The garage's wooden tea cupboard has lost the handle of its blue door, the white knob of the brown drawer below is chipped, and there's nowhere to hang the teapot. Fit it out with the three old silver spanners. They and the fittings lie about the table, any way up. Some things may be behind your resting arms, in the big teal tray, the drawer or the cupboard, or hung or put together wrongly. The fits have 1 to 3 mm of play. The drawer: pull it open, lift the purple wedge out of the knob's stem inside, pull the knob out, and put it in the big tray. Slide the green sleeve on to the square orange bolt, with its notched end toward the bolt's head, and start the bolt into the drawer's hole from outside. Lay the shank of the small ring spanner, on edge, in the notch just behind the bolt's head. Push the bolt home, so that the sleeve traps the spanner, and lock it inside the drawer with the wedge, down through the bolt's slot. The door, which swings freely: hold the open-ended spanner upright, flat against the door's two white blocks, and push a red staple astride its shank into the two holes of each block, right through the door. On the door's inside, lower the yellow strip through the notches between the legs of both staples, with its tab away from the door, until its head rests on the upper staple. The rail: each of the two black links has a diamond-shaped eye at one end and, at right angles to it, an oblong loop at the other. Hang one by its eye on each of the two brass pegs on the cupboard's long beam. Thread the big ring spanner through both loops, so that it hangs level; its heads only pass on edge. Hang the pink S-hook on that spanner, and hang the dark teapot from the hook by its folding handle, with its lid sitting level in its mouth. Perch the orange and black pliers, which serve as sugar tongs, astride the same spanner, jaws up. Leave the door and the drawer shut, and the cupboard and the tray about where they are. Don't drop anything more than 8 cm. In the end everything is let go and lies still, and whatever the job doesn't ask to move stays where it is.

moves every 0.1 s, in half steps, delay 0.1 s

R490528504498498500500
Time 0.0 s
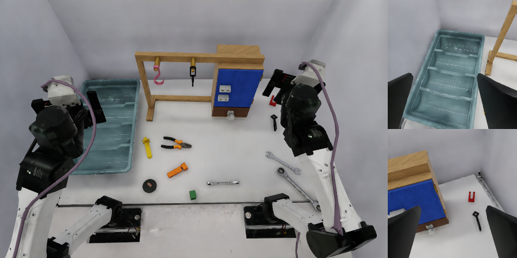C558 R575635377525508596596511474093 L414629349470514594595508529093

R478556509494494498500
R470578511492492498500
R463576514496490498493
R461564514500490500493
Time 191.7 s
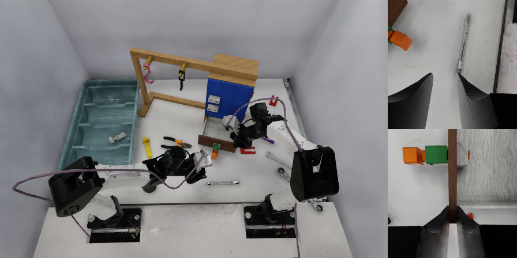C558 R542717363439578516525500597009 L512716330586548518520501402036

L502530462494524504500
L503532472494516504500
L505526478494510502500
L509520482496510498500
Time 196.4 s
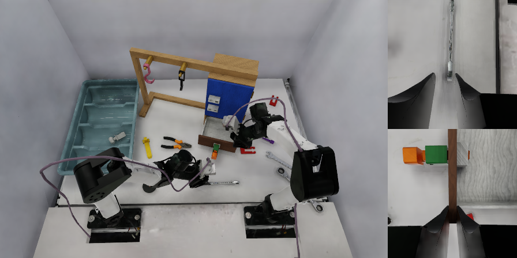C558 R542717363439578516525500597009 L516729327586551505507499400029

L505498488
L505498488
L505496488
L505498488
L505498488
L505498488
L505498488
L505498488
L505498488
L504498490
L502498494
hold
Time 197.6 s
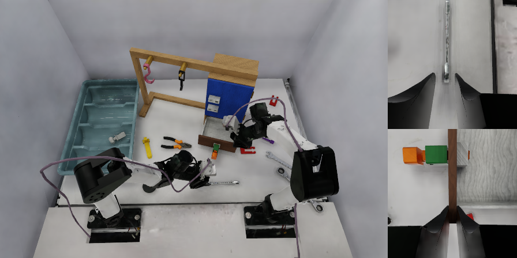C558 R542717363439578516525500597009 L517728325586550504505499400029

L506508498
L510516500
L512520499
L512514501
L514506503
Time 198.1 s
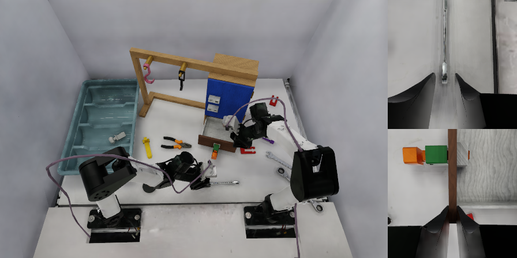C558 R542717363439578516525500597009 L517732325586551502504498400029

L516502505
L516506505
L514508503
L510502506
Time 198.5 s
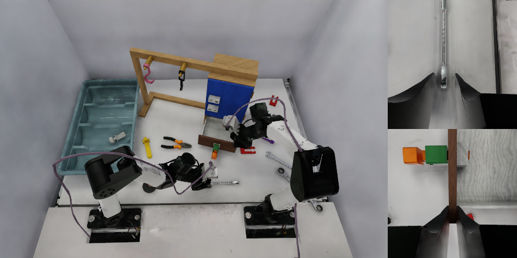C558 R542717363439578516525500597009 L519734325586551502503498400029

L508496506
L506494508
L504494506
L502496506
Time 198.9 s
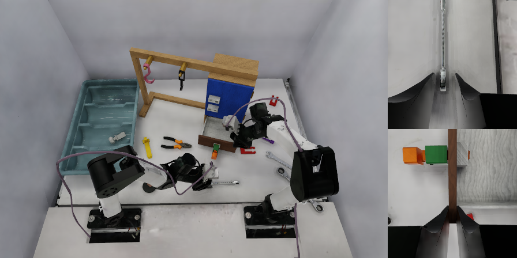C558 R542717363439578516525500597009 L520734325586550502503498400029

L502496506
L502498504
L502498504
L502498506
L502498504
L502498504
L502498504
L502498506
L502498506
L502498504
L500498504
L500500504
L500500504
L500500504
L500500504
L500500504
L500500506
L500500506
L500500504
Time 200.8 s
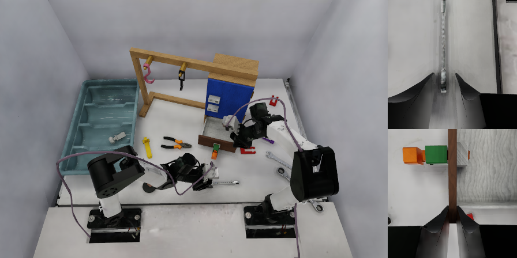C558 R542717363439578516525500597009 L520734325587550502503499400029

L500500504
L500500504500498500471
L500500502498498500471
L500498504500498500481
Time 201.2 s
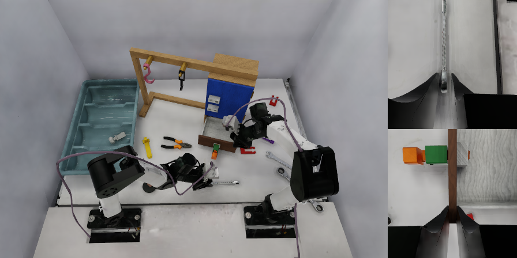C558 R542717363439578516525500597009 L520734325587550502503499400013

L500500504498498500494
L498500502500498500494
L500500502500498500494
L498482502
L500464502
L498434508
L496404510
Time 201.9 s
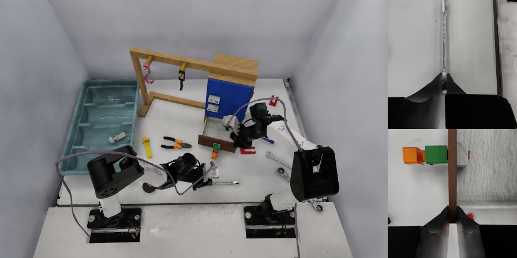C558 R542717363439578516525500597009 L520733325586551502504499400007

L490396541502508498494
L479408567502516502494
L466442584500522506494
L456468578498526510494
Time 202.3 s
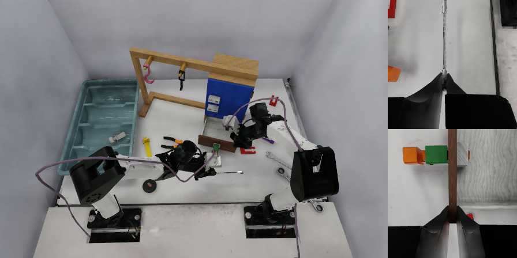C558 R542717363439578516525500597009 L522716333588547504503502400007

L457480556498534510494
L467498522494532510494
L469494523494532508494
L469486529494534506494
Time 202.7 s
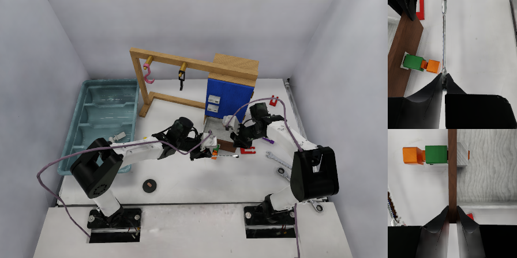C558 R542717363439578516525500597009 L518711347587549498496504400007

L468476544496532504494
L470478537496528502494
L469494519494526502494
L472508505490526502494
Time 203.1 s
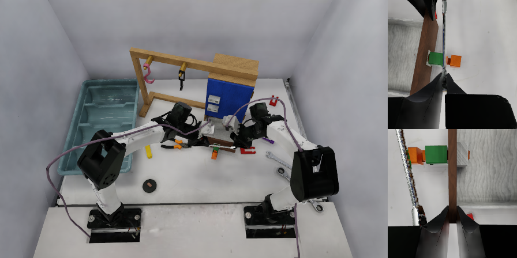C558 R542717363439578516525500597009 L516706358586550492487507401007

L474514505490524502494
L478518501490518500494
L481520489492514498494
L487518479492512496494
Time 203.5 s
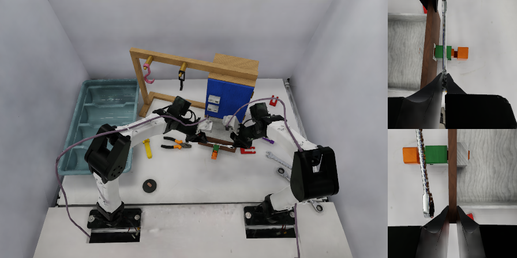C558 R542717363439578516525500597009 L514709362584552486480506402007

L489518478492510496494
L489524478490508496494
L489530478490508498494
L489532478490506498494
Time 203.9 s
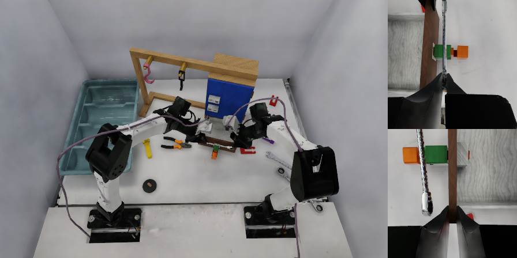C558 R542717363439578516525500597009 L514710362584552485478507403007

L489526478490506498494
L489520478490506496494
L489514480490506496494
L489514480490506496494
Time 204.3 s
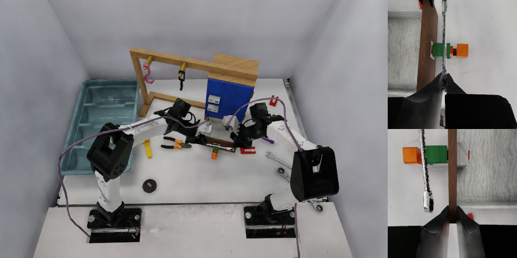C558 R542717363439578516525500597009 L514712362584552484478507403007

L487514479490506498494
L487514479490506498494
L487514479490506498494
L487514479490506498494
L487512477490506498494
L487512479490506498494
L489512480490506498494
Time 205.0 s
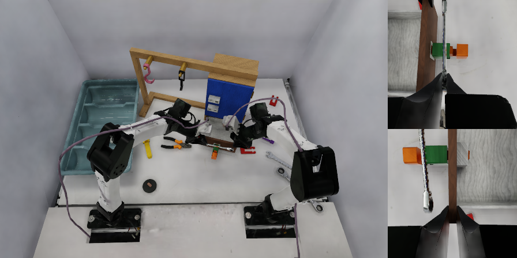C558 R542717363439578516525500597009 L514713361584552484477506403007

L489506484490504498494
L489508484490504498494
L489508484492504498494
L489508486492504498494
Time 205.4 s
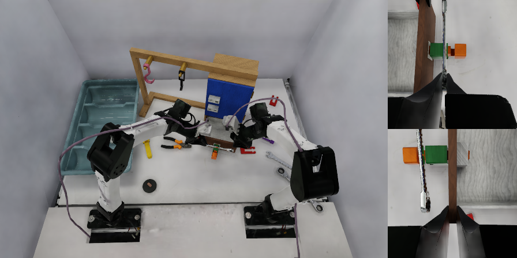C558 R542717363439578516525500597009 L514713361584552483476506403007

L489508486492504498494
L489508486492504498494
L489508486492504498494
L489508486492502498494
L489508486492502498494
L489508486492502498494
L489506488492502498494
L489504488492502498494
L491504488492502498494
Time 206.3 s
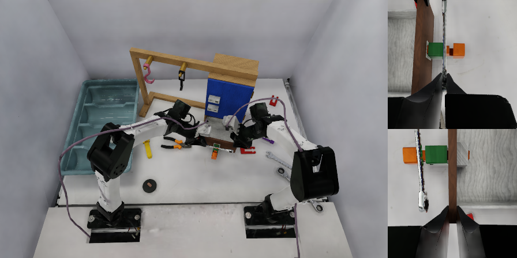C558 R542717363439578516525500597009 L514714360584551482476505403007

L494502490494502500494
L494502490494502500494
L494502490494502500494
L493508488494504500494
L493514486494506502494
L493516486494506502494
